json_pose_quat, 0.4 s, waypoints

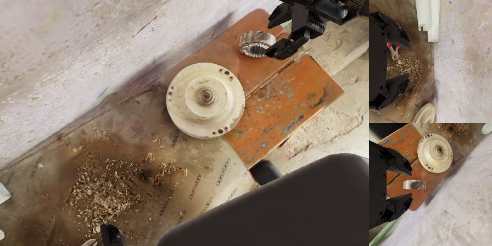R 353 -394 87, 33 30 -89, 68 -73 0, 62. L 256 233 105, 79 -11 -61, -14 -99 0, 82. Camera 167 23 883, 18 -14 -97, -62 -78 0
{"right": {"position": [0.353, -0.394, 0.087], "rotation": [0.083, -0.906, -0.355, -0.214], "gripper": 0.062}, "left": {"position": [0.256, 0.233, 0.105], "rotation": [0.033, 0.894, -0.061, 0.442], "gripper": 0.082}}

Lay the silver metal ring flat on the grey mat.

{"right": {"position": [0.354, -0.393, 0.081], "rotation": [0.083, -0.907, -0.353, -0.214]}}
